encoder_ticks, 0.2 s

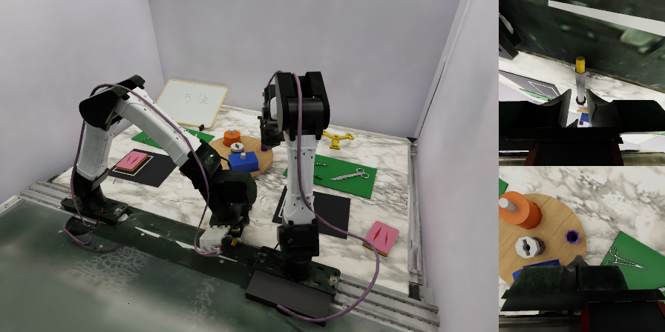R joints 27 107 68 -5 0 0, 422 -93 77, 63 32 -71, 45 -89 0, 0. L joints -87 118 78 -35 -11 87, 91 -122 25, 19 -25 -95, -10 96 -27, 35. Camera -473 -370 673, 75 29 -59, 37 -93 0
2353,3266,2816,1988,2048,2049,0,1055,3392,2938,1653,1926,3043,35

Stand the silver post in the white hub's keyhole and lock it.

2353,3266,2816,1988,2048,2049,0,1056,3414,2946,1650,1925,3044,35
